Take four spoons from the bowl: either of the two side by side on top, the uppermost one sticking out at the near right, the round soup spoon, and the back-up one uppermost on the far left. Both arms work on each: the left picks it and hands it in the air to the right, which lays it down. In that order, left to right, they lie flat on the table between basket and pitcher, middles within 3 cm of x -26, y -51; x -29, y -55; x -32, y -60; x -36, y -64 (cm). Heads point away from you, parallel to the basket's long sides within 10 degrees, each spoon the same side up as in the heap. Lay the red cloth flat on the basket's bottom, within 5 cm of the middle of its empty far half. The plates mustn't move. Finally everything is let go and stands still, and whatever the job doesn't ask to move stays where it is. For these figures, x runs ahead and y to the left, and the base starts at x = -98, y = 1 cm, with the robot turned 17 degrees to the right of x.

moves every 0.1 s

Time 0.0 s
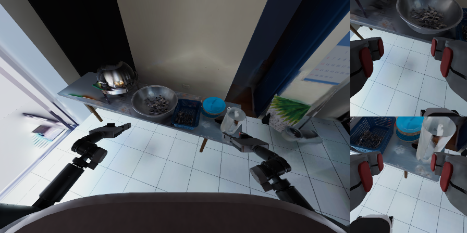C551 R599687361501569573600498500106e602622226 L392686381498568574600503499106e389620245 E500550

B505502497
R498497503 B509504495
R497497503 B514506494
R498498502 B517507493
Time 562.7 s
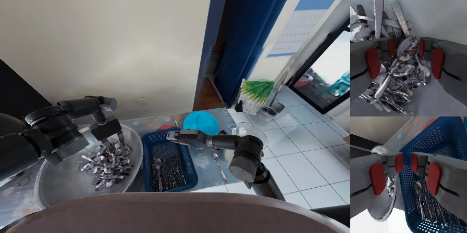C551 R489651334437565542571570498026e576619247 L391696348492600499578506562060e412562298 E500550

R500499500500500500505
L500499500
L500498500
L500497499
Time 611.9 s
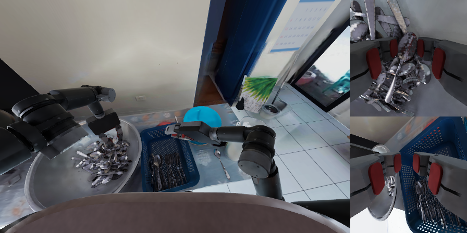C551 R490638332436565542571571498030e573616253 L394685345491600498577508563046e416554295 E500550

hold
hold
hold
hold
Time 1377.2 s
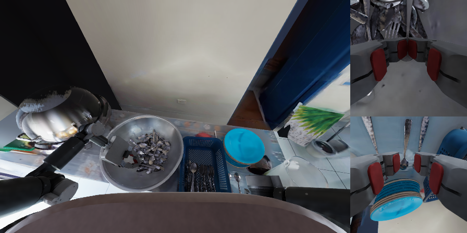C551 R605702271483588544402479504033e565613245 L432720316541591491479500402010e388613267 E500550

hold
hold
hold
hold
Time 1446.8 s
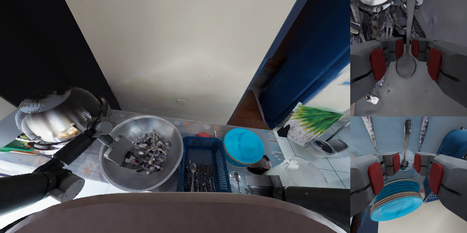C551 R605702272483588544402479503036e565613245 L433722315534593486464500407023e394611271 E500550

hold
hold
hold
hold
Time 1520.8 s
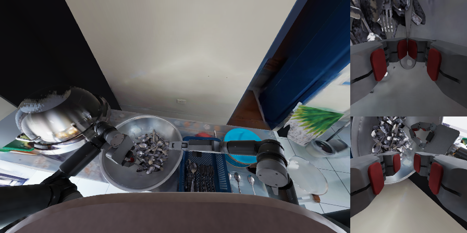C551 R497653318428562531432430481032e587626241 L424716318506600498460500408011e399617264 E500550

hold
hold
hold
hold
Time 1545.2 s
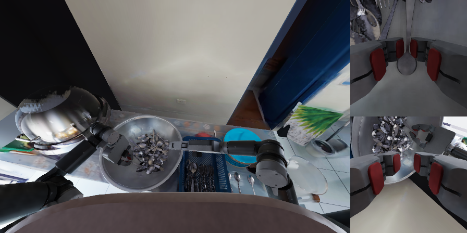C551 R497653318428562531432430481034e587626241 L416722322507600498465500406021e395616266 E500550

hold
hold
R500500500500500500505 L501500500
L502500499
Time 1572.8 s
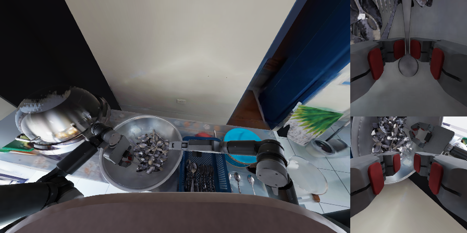C551 R497653318428562531432430481034e587626241 L417722321507600498466500406011e396616265 E500550

hold
hold
R500500500500500500507
hold
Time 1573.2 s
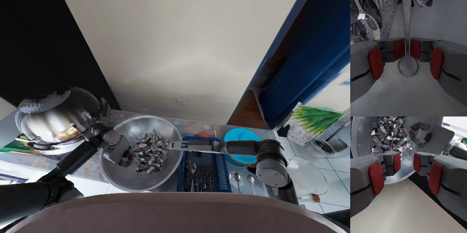C551 R497653318428562531432430481034e587626241 L417722321507600498466500406011e396616265 E500550

hold
hold
hold
hold
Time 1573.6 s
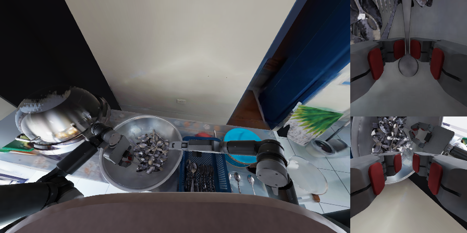C551 R497653318428562531432430481028e587626241 L417722321507600498466500406011e396616265 E500550

hold
R501500500500500500505
hold
hold
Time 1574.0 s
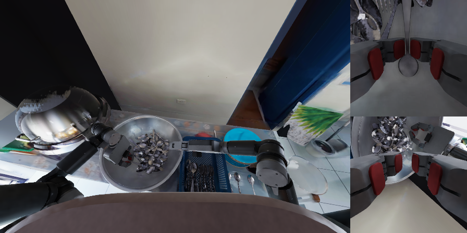C551 R497653318428562531432430481026e587626241 L417722321507600498466500406011e396616265 E500550

R500500501500500500507
hold
hold
R500500500500500500506
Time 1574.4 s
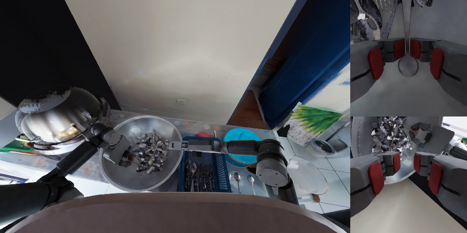C551 R497653318428562531432430481035e587626241 L417722321507600498466500406011e396616265 E500550

hold
hold
R500501500500500500505
hold
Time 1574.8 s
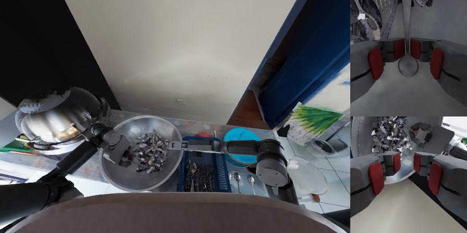C551 R497653318428562531432430480034e587626241 L417722321507600498466500406011e396616265 E500550

hold
R500500500500500500505
hold
hold
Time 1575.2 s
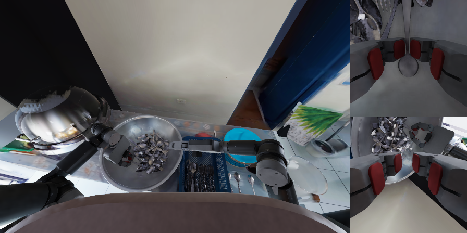C551 R497653318428562531432430480029e587626241 L417722321507600498466500406011e396616265 E500550

hold
R500500500500500500505
hold
hold
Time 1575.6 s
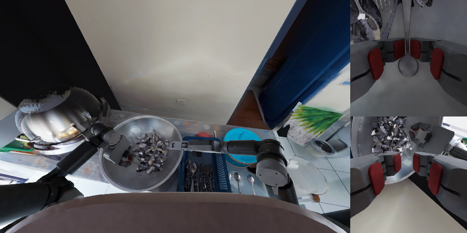C551 R497653318428562531432430480031e587626241 L417722321507600498466500406011e396616265 E500550

hold
hold
hold
R500500500500500500505
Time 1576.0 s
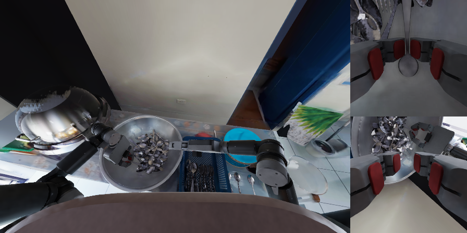C551 R497653318428562531432430480033e587626241 L417722321507600498466500406011e396616265 E500550

hold
hold
R500500500500500500507
hold
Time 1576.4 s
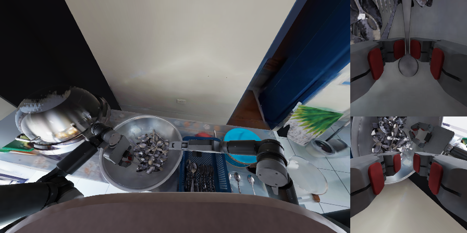C551 R497653318428562531432430480030e587626241 L417722321507600498466500406011e396616265 E500550

hold
R500500500500500500506
L500499500500500500512
L500499500500500500512
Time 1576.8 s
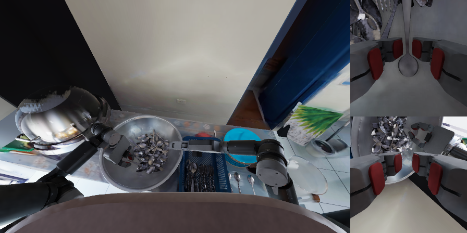C551 R497653318428562531432430480028e587626241 L417722321507600498466500406020e396616265 E500550

hold
L500499500
L501499499
L502500499
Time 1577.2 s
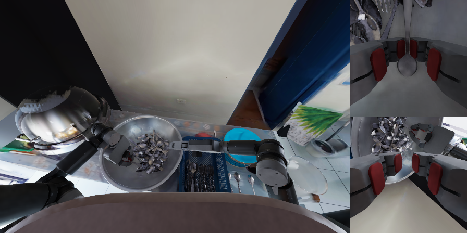C551 R497653318428562531432430480028e587626241 L417722321507600498466500406018e396616265 E500550

R500500500500500500505
L502500499
L503500499
L503500499
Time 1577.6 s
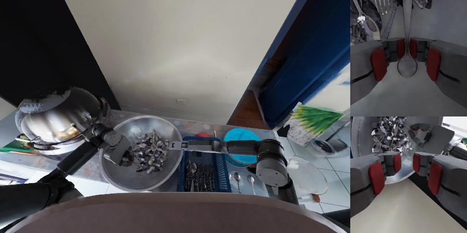C551 R497653318428562531432430480031e587626242 L418722321506600498466500406018e396617265 E500550

R501500500500501500505 L502500500
L502500500
L502500499
R500501500500500500505 L502500499
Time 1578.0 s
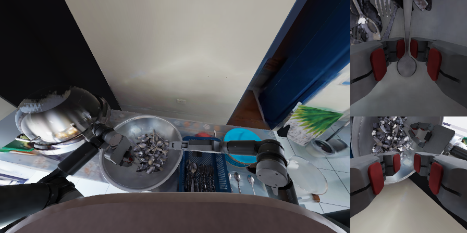C551 R497653318428562531432430481033e587626241 L419722320507600498466500406019e397617265 E500550

L502500499
L502500500
R500500500500500500506 L502500500
L503500499
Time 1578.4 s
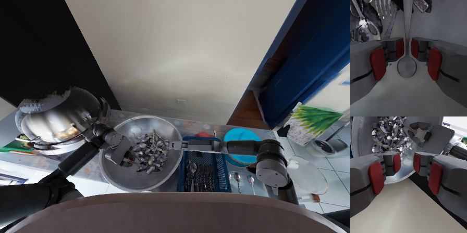C551 R497653318428562531432430481030e587626241 L420722320507600498466500406021e397617265 E500550

L503500499
R500500500500500500505
hold
hold
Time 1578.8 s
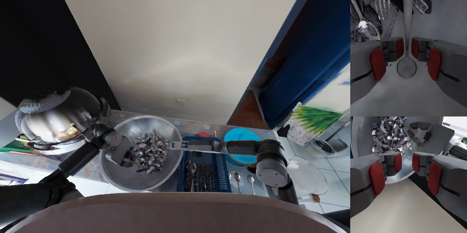C551 R497653318428562531432430481030e587626241 L420723320507600498466500406022e398617264 E500550

hold
hold
hold
hold
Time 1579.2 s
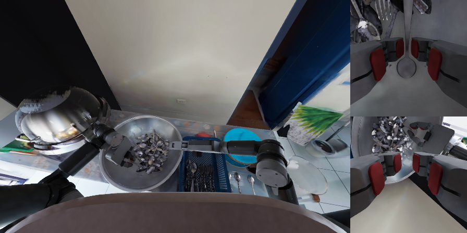C551 R497653318428562531432430481032e587626241 L420723320507600498466500406022e398617264 E500550

R500500500500500500505
hold
hold
R500501500500500500507
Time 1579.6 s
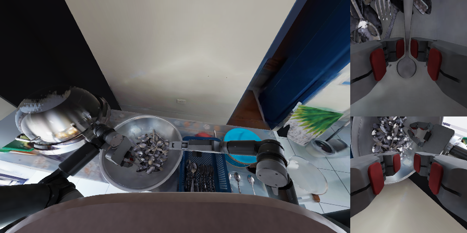C551 R497653318428562531432430481034e587626241 L420723320506600498466500406022e398617264 E500550

hold
hold
R500500500500500500505
hold
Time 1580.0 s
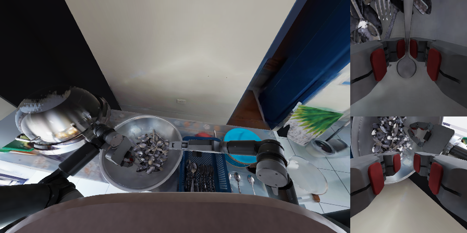C551 R497653318428562531432430481031e587626241 L420723320506600498466500406020e398617264 E500550

hold
hold
hold
hold
